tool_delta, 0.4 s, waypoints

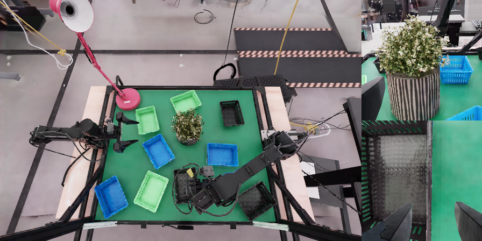R 82 824 42, -24 96 15, 97 22 11, 32. L -209 725 261, 100 0 5, 5 4 -100, 79. Camera 922, -1 92 40, 100 1 0

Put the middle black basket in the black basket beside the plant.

R501498541500500500499
